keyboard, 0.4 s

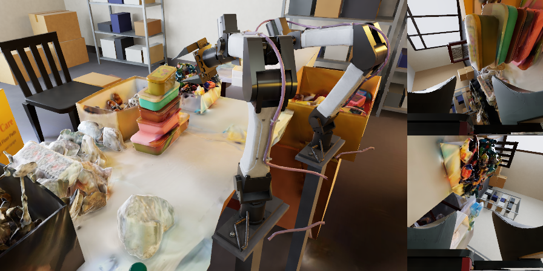R 166 344 1172, -79 49 36, -45 -87 19, 71. L -73 287 914, -76 38 53, 36 92 -15, 72. Camera 589, 0 51 86, 100 0 0

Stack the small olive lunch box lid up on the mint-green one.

L> d6 r5 s9
